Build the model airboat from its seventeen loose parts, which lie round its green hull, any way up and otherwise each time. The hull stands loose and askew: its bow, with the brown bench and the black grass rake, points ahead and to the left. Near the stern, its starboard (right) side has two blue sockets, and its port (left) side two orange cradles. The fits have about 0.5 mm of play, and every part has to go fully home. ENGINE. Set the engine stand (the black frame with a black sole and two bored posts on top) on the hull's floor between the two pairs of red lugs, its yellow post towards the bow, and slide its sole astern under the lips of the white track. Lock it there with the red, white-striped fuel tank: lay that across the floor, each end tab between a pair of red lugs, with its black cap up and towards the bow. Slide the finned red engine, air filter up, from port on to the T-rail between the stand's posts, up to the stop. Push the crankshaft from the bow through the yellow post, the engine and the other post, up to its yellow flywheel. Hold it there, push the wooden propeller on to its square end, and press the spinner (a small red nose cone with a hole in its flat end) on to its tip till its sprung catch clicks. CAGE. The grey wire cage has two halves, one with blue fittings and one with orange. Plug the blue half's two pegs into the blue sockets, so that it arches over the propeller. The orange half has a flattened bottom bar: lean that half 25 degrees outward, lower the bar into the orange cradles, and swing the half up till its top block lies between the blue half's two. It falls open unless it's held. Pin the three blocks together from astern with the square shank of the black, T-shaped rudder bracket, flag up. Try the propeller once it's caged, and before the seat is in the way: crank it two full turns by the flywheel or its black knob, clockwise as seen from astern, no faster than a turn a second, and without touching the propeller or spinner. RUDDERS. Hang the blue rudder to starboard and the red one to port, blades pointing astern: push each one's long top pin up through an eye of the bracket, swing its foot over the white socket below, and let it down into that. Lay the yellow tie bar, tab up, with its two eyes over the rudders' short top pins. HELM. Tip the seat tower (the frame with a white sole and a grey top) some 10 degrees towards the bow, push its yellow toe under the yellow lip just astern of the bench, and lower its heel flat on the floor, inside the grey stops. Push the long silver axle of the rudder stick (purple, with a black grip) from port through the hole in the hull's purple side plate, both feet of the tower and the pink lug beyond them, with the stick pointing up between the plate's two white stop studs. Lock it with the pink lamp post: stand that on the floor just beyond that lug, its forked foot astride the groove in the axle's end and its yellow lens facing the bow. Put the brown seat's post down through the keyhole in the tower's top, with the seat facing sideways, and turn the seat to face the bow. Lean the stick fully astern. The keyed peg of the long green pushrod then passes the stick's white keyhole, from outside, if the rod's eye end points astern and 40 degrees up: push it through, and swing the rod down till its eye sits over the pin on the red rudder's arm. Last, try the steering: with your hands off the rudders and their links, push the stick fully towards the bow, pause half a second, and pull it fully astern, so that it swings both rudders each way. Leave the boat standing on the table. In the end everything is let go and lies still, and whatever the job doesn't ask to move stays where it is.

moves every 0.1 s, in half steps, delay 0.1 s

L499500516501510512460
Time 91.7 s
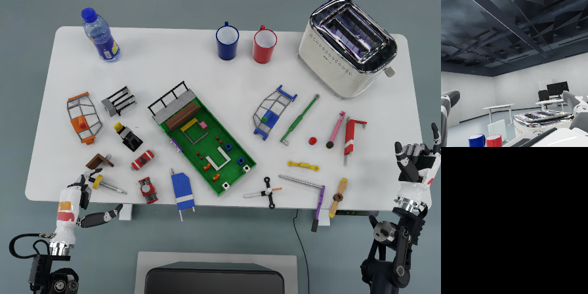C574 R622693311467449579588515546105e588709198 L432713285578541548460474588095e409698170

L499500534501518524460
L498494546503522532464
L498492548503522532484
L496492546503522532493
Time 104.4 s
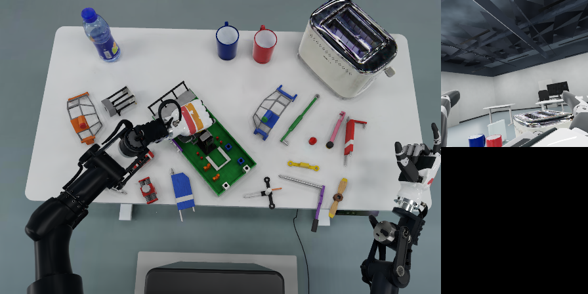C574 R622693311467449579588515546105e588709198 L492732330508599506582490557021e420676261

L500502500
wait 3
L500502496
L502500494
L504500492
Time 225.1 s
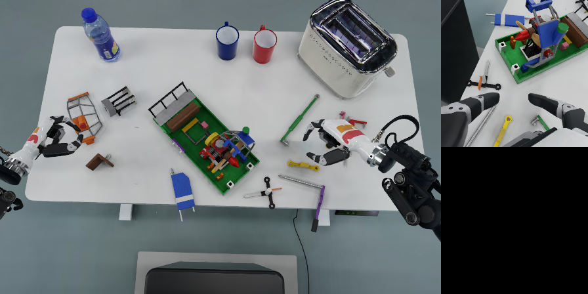C574 R561703306434574491474488596031e612638227 L412708320587545522466520592022e379658219

R563484469521492475500 L475526519483474479500
R561486467521492475500 L475526519483474479500
R537490480513496485500 L475526519483472479500
R510494494 L475526519483472481500e506530506
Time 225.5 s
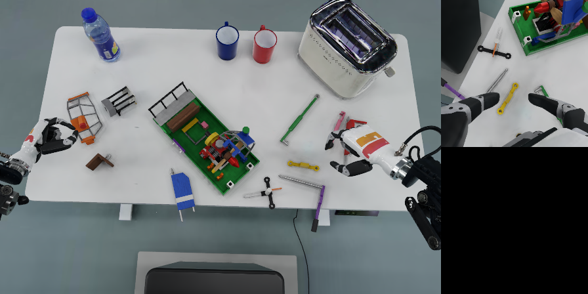C574 R572700301446584499467480592031e615636218 L406714324587535534453538580022e380662221

L477528519483472481500e506532508
Re504510496 L477538515481472477500
Re504510496 L477536517483474477500
R502504498 L475528521483474479500
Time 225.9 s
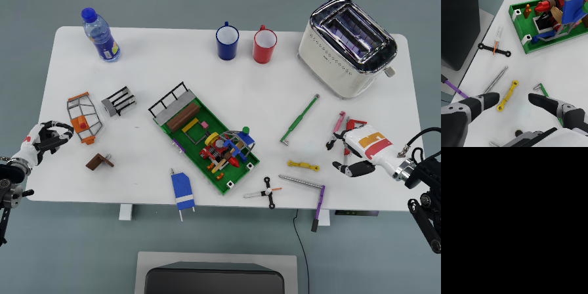C574 R572700301446584499467479592031e616636216 L400720327584527548446555564022e381667223

R502504498 L477528523483472479500
L477528523485472479500
L479536523485474479500
L477540523485474479500
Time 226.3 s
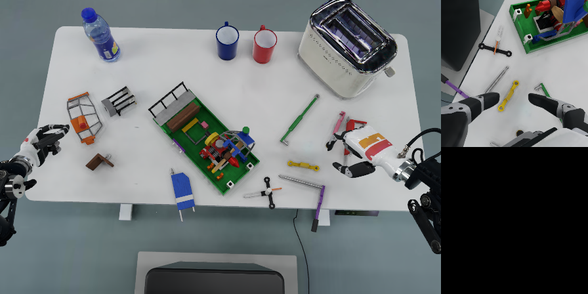C574 R572700301446584499467480592031e616636216 L395727330577522560444570545022e384672227

L481540523485474481500
L485536521487478483500
L491528518491484486500
L497514512496492492500
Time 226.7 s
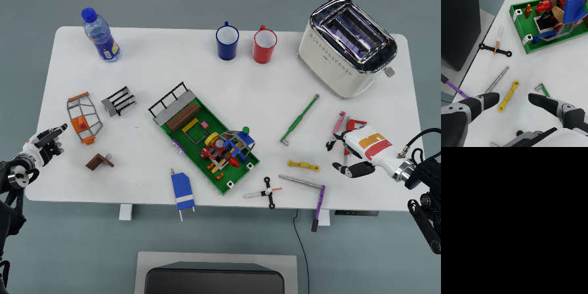C574 R572700301446584499466480592031e616637216 L390735333569520570447580529022e388677232

L498512510496492492500
L494514508496490492500
L494514508496492494500e509496518
L496510508496494494500e507492518
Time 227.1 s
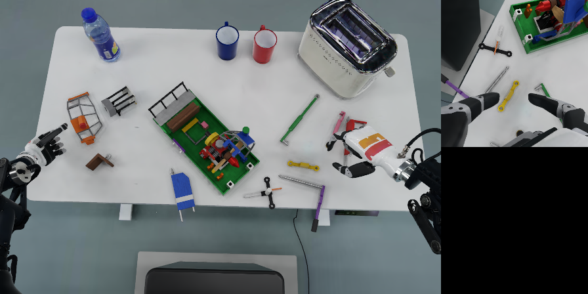C574 R572700301446584499466480592031e616637216 L390740334566520573450583523022e390678235

L493500512500494496500
L494504510500494496500
L498510506498494496500
L498508506496496496500
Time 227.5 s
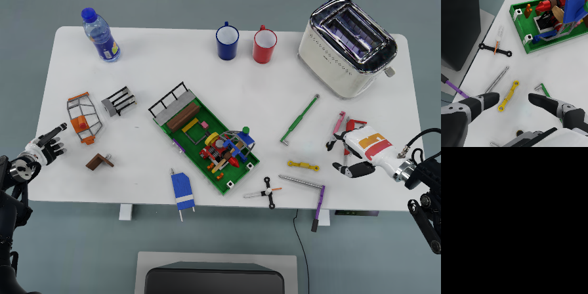C574 R572700301446584499466480592031e616637216 L388741335563519575451585520022e391678237

L498506506498496496500
L500500506
L502500502
L500498502
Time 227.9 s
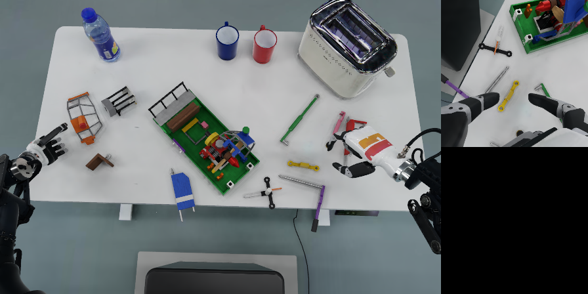C574 R572700301446584499466480592031e616637216 L388742336562519576452586518022e392678238

Le498490504
L500496502
L496490506
L498496502
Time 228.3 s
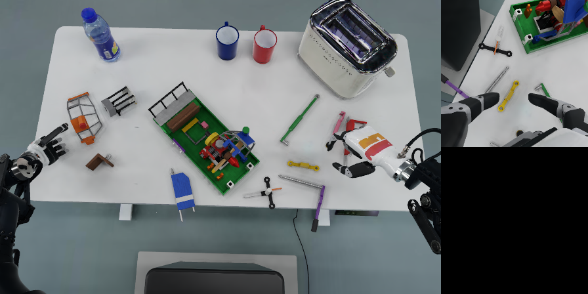C574 R572700301446584499466480592031e616637216 L388742336562519576452586518022e392678239

hold
hold
hold
hold
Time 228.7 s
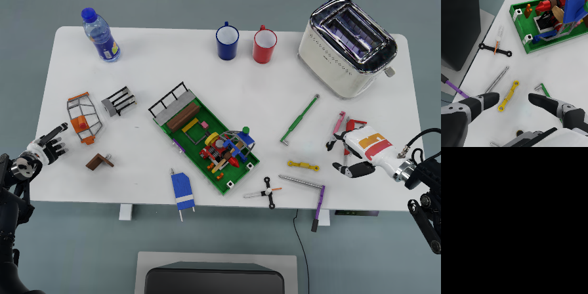C574 R572700301446584499466480592031e616637216 L388742336562518576452586518022e392678239

hold
L510502508
L521504515498502500500
L527506519
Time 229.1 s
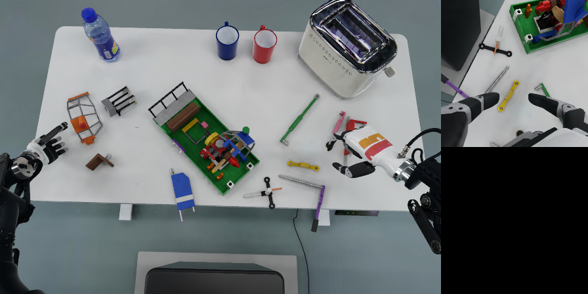C574 R572700301446584499466480592031e616637216 L389742337562519576452586518022e393677239

L527504517
L527504515
L525506513
L516504509
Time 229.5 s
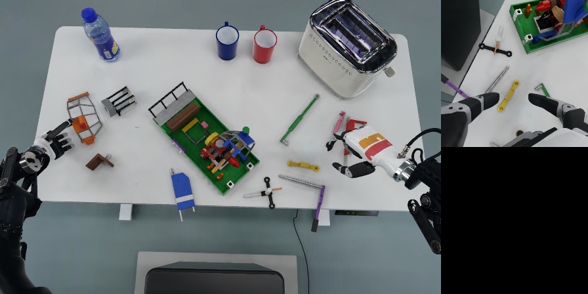C574 R572700301446584499466480592031e616637216 L393742340562519576452586518022e395678242

L508504504
L502504500500500500477
L504504500500500500477
L504504500
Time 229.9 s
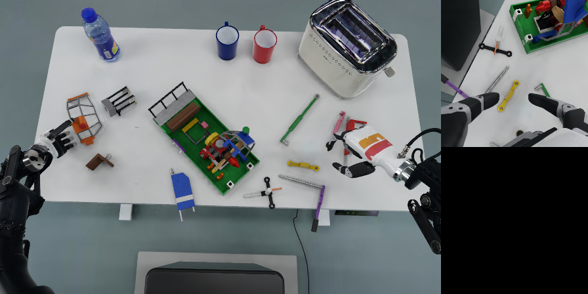C574 R572700301446584499466480592031e616637216 L394742341562519576452586518006e396679243

L504504498
hold
hold
L500488498
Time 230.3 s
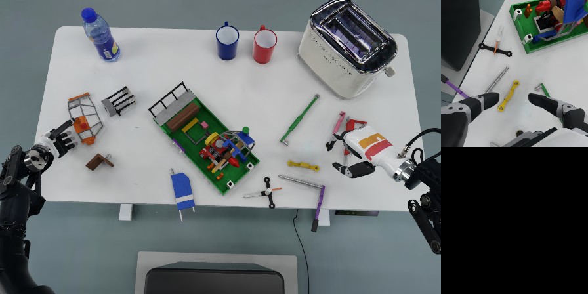C574 R572700301446584499466480592031e616637216 L395742341562519576452586518006e396678243

L498474500
L496456500
L494444502e476458493
L496458504e484466497
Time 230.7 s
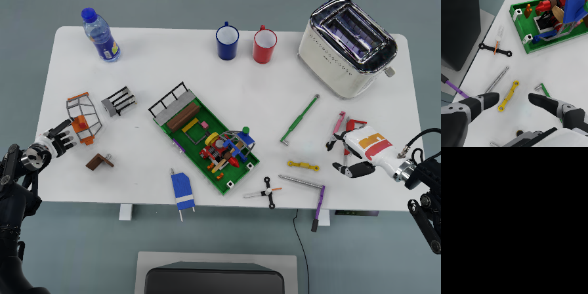C574 R572700301446584499466480592031e616637216 L395738340563520575453586517006e394676242

L490472508
L496488504
L498494502
L498494502
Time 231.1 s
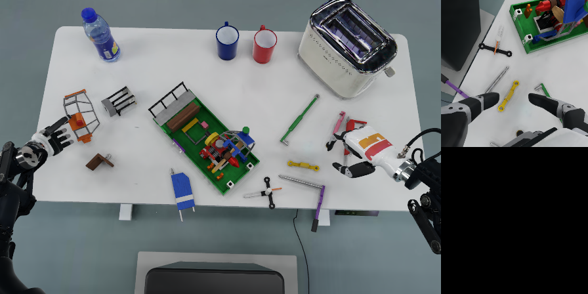C574 R572700301446584499466480592031e616637216 L395735340562519576452586517006e392673241

L498494502
L498496502
hold
hold
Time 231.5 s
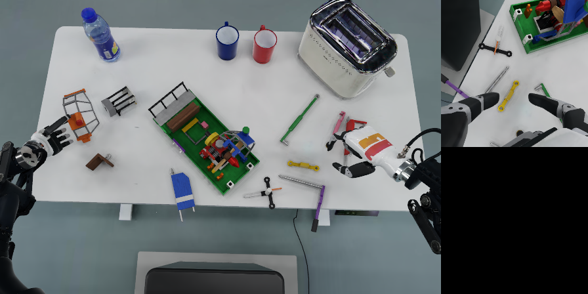C574 R572700301446584499466480592031e616637216 L394734340562519576452586518006e390671240

hold
L525472479
L552446456500504500498
L559436439500506500498
L549440436
L555444436500504502498
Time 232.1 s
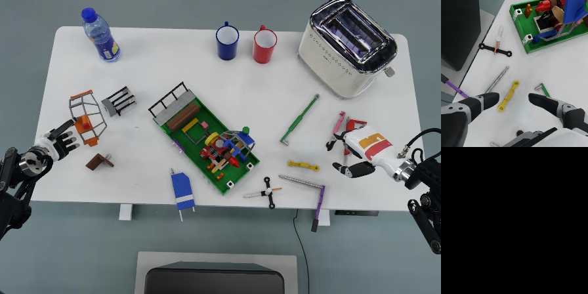C574 R572700301446584499466480592031e616637216 L407722331564518575453586519006e385665233

L559446435
L555472440498504500498e485460471
L554496444e491472480
L548496454502504500498
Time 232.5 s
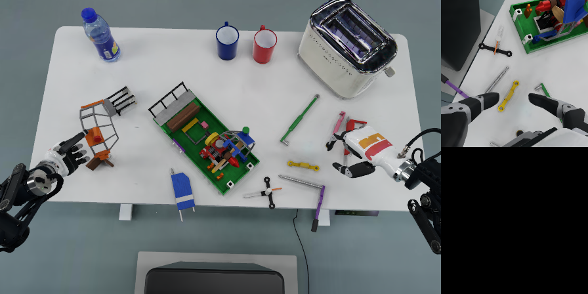C574 R572700301446584499466480592031e616637216 L417716321565518574454587519006e381659227

L548514458
L542540454
L546546454496504500498
L549528468502506500498
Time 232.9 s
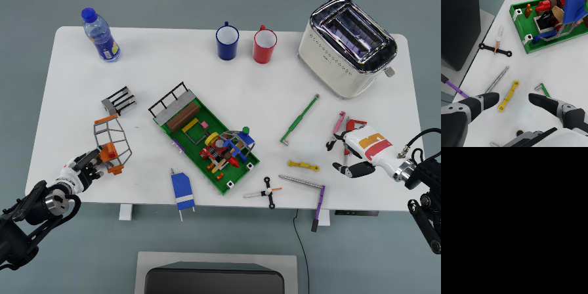C574 R572700301446584499466480592031e616637216 L427722310566519572454587519006e381658226

L547526474506504498498
L548540464
L546544464
L543536470500504498498
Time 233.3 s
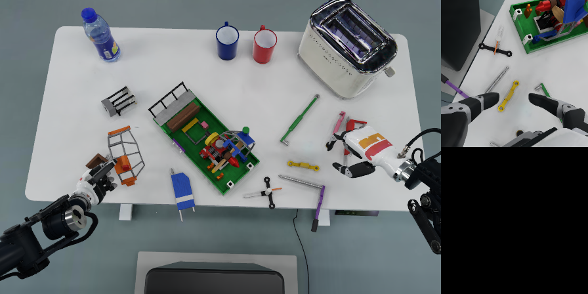C574 R572700301446584499466480592031e616637216 L434730303567518572454586521006e382659229

L537526478
L527528477
L521524481496504498498
L515520487
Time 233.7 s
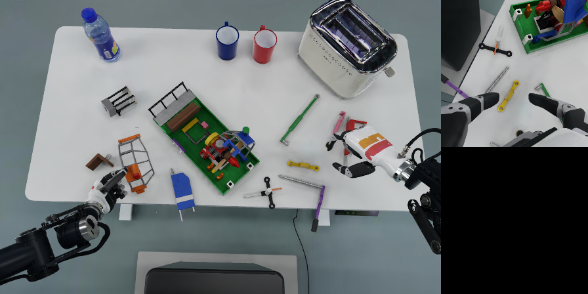C574 R572700301446584499466480592031e616637216 L440733300569517571455586523006e384662232

L510522492
L506522494e511498522
L506520494e511492524
L508500510
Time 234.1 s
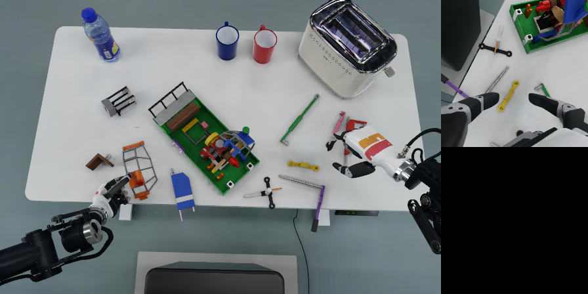C574 R572700301446584499466480592031e616637216 L440738298569518570455587522006e385662234

L508506504
L504516496
L504514496
L504510496e507496514
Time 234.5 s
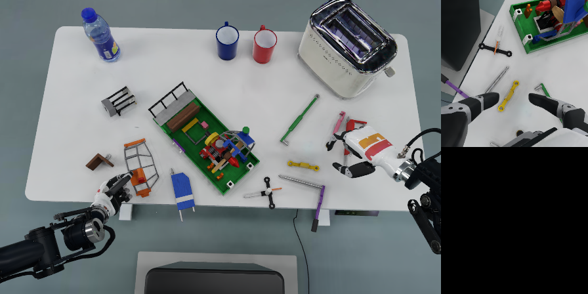C574 R572700301446584499466480592031e616637216 L441739299569517570456587523006e386662236

L504506496e507494512
L506494506
L504498502
hold
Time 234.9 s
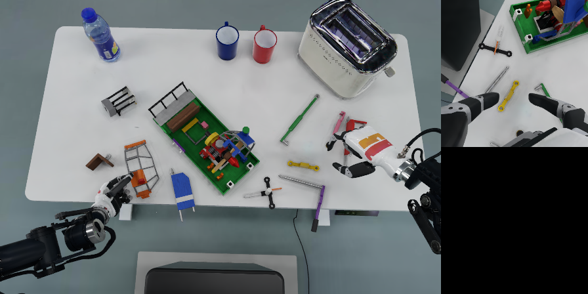C574 R572700301446584499466480592031e616637216 L441739299569517570456587523006e386662237

L500504496
hold
hold
hold
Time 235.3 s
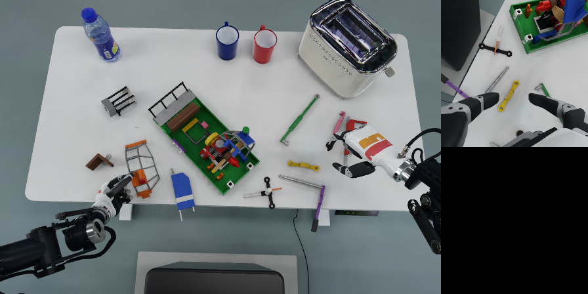C574 R572700301446584499466480592031e616637216 L441740299569517570456587523006e386662237

hold
L500504500
L500510500502500502498
L500510500
L502510498
L500508500
L500508500e507494514
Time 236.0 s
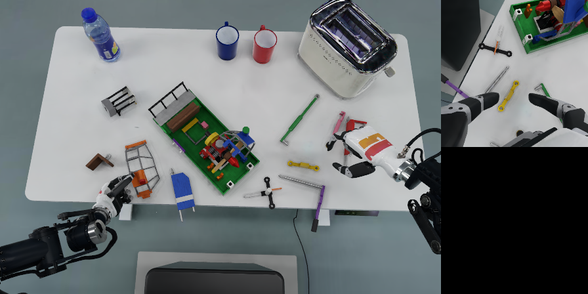C574 R572700301446584499466480592031e616637216 L441741299569517570455586523006e387663237

L500506498e509492514
L500500500
L500500500
hold
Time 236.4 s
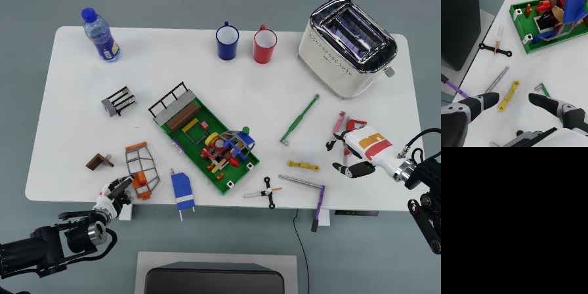C574 R572700301446584499466480592032e616637216 L441743298569517570455586523006e387662239

hold
L500500500500500500523
L500500500500500500523
L500500500500500500514
L500500502500500500505
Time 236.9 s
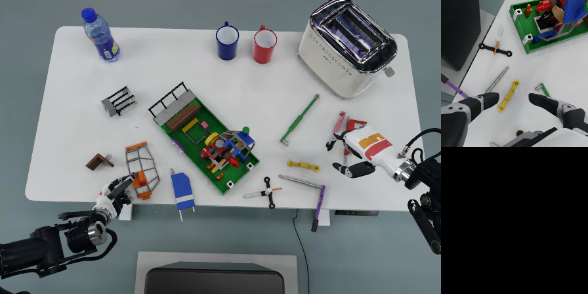C574 R572700301446584499466480592032e616637216 L441743298569517570455586524019e387662239

hold
hold
hold
L489496488
L479494477
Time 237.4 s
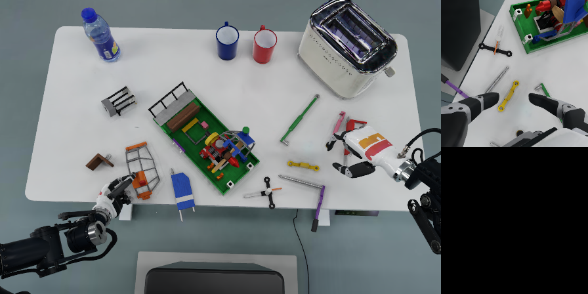C574 R572700301446584499466480592032e616637216 L441742298570516570456586524020e387662238

L473486471502502502500
L475480471504504502500
L503450488512514501512
L532426501520522503512
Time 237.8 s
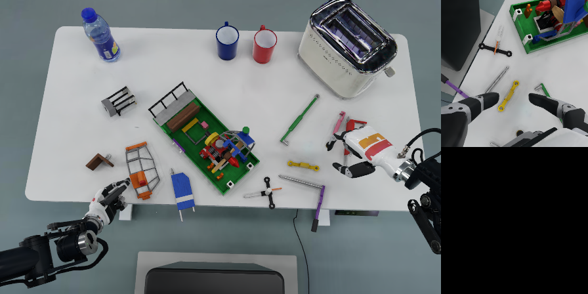C574 R572700301446584499466480592032e616637216 L439738293573515566457585530024e384657234

L546410510526528503507
L548410510526530503500
L547412512526528503500
L547410512526528501500
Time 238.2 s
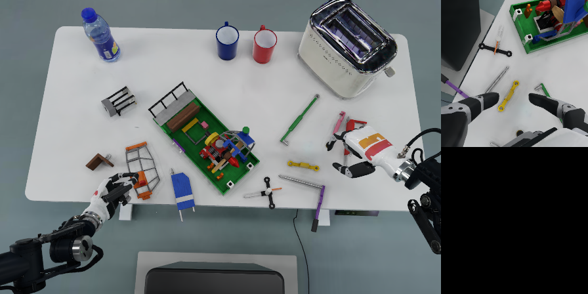C574 R572700301446584499466480592032e616637216 L448722295584506553463578550029e383652232

L546410510526528501500
L547408512526528503500
L549410512526528503500
L551406512528530503500
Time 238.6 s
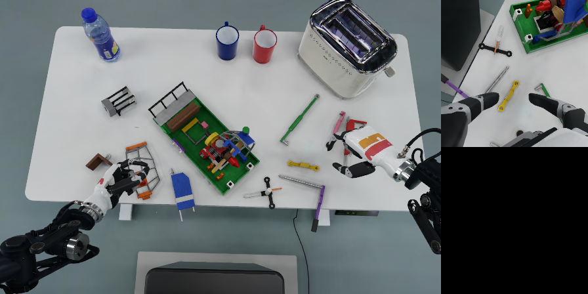C574 R572700301446584499466480592032e616637216 L460703297595499532476565572029e383646230

L548412508526530503500
L546414508526528503500
L542430500526528503500e500496498
L540442492526530505500e500502498
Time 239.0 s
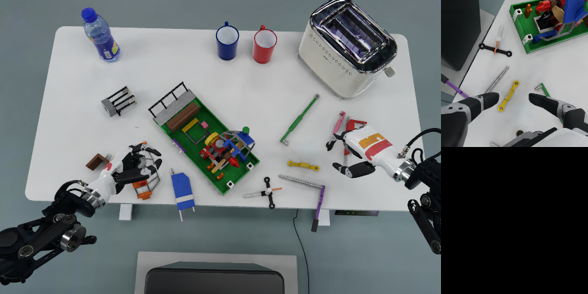C574 R572700301446584499466480592032e616637216 L469688298599497513491552585029e383643230

L529470483520528507500
L529474481520528507500
L531474477522530507500
L531478475522532507500
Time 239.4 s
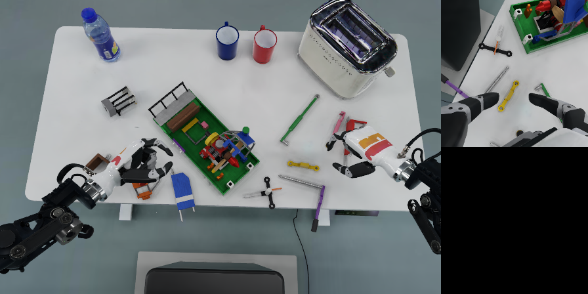C574 R572700301446584499466480592032e616637216 L477680294600502491508537592029e383642230

L529484471522532507500
L529486469522530507500
L529490467522530507500
L527490467522532507500
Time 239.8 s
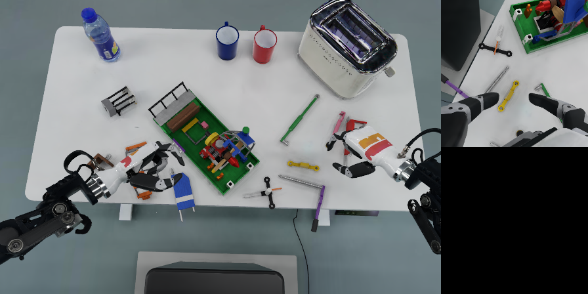C574 R572700301446584499466480592032e616637216 L483677288595511470527523593029e384642232

L525492467520532509500
L525494469522530509500
L521496469522530509500
L517500469520532509500
